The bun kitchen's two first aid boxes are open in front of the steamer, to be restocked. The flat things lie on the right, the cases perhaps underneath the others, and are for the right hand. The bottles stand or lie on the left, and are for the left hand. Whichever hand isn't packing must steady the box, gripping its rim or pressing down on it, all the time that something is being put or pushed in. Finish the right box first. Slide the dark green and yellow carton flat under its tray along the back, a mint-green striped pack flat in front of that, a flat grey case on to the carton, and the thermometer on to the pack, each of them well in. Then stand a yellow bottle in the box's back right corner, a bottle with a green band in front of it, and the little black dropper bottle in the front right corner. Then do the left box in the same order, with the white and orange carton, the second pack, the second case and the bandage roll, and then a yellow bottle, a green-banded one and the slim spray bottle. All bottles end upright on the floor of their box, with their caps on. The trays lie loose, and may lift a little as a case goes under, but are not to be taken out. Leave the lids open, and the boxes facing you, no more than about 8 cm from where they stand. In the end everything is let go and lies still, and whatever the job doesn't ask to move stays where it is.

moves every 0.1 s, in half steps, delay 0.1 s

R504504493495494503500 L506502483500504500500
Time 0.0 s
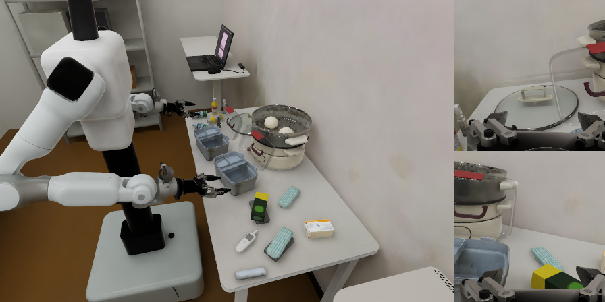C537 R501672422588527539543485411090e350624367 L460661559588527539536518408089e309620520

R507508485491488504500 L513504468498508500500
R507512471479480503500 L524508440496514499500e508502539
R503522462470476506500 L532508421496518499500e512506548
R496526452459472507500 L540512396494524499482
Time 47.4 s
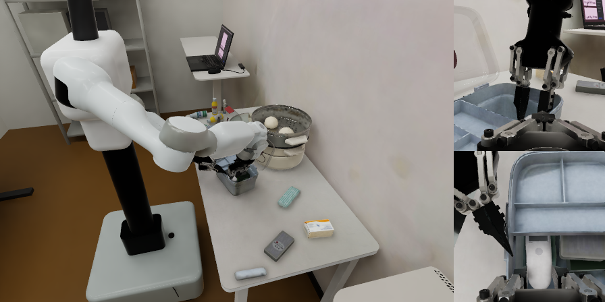C537 R508696455477592530586505551031e473589367 L502685454586521454453500412000e370649543

R493514513508502508490 L502504502
R495514513508502508490 L502504502
R495512515508502508490 L502504502
R497512514508502508490 L502504502
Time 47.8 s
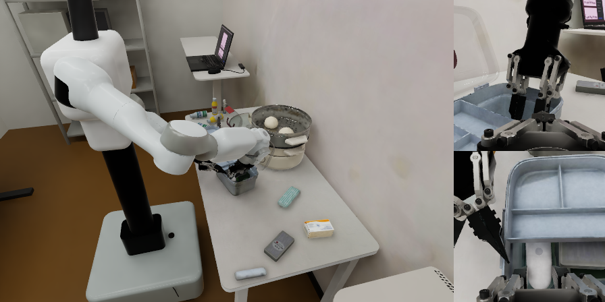C537 R507699457472589537586506550031e473592368 L502685454586521454453500412000e370649543

R497510514507502506490 L502504502
R500510510505502505490 L502504502
R498506508503500503514 L502504502
R499502504502500502505 L502504502
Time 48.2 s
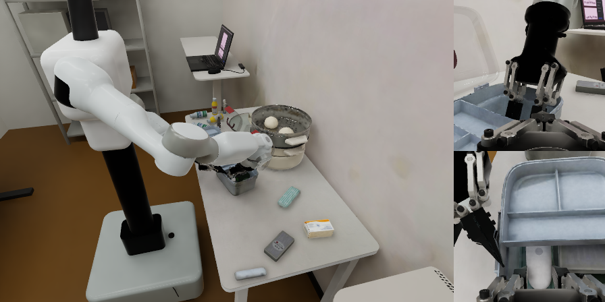C537 R506701459469586540587507550031e473594369 L502685454586521454453500412000e370649543

L502504502
L502504502
L502504502
L502504502
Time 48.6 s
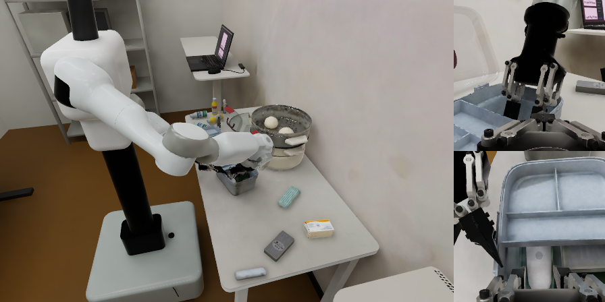C537 R506701460469586541586508550035e473594370 L502685454586521454453500412000e370649543

L502504502
L502504502
L502504502
L502504502
L502504502
L502504502
L502504502
L502504502
L502504502
R506496493497500497500 L502504502
R509490488495500495500 L502504502
R515484481492498490500 L502504502
R519484478490498490500 L502504502
R517488477489500487493 L502504502
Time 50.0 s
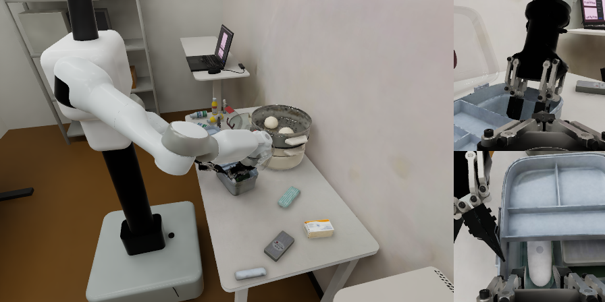C537 R508699457472589537586507550035e473592369 L502685454586521454453500412000e370649543

R515492477487500487493 L502504502
R508504481487500487486 L502504502
R509514488487500487489 L502504502
R502516492490500492489 L502504502
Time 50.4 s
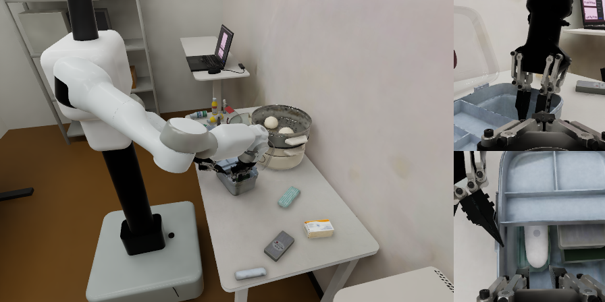C537 R511699453480594528587504549023e473590367 L502685454586521454453500412000e370649543

R500514498493500494494 L502504502
R497508505 L502504502
R491502512 L502504502
R488498516502498500500 L502504502
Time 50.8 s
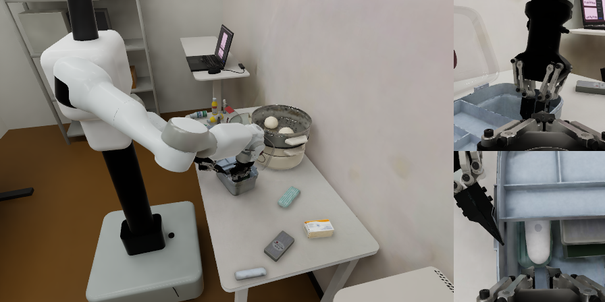C537 R510702453484596524588503548015e473590368 L502685454586521454453500412000e370649543

R488498518504500501500 L502504502
R488500518 L502504502
R488500516 L502504502
R492498510 L502504502
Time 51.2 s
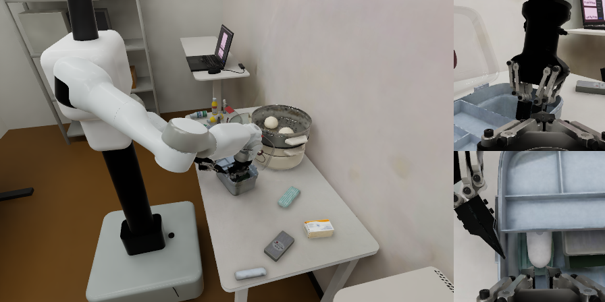C537 R509702455483595525588503548015e473591369 L502685454586521454453500412000e370649543

R494498507 L502504502
R497498503 L502504502
L502504502
L502504502
L502504502
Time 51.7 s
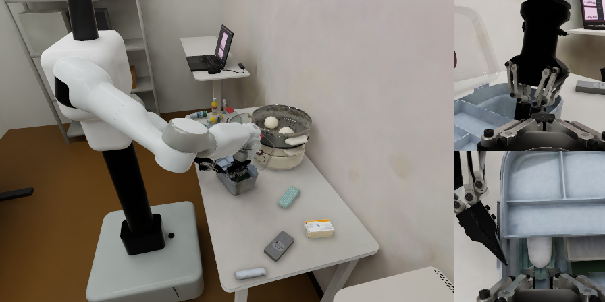C537 R508702456483595525588503548015e473591369 L502685454586521454453500412000e370649543

L502504502
L502504502
L502504502
L502504502
L502504502
L502504502
L502504502
R503484497 L502504502
R506470493 L502504502
R510452490 L502504502
R508444490 L502504502
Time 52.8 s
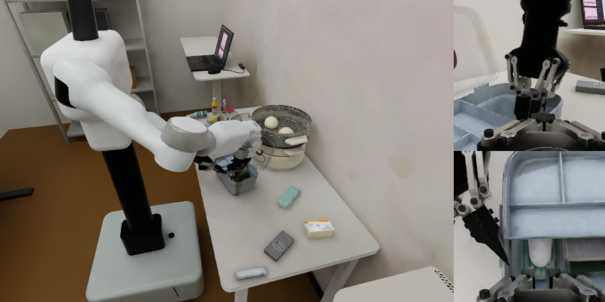C537 R508698456483595526588503548015e473589367 L502685454586521454453500412000e370649543

R510428490 L500488502
R510418490 L497470503
R507432495515512497500 L478454524
R500450500529524498500 L464438543498498500500
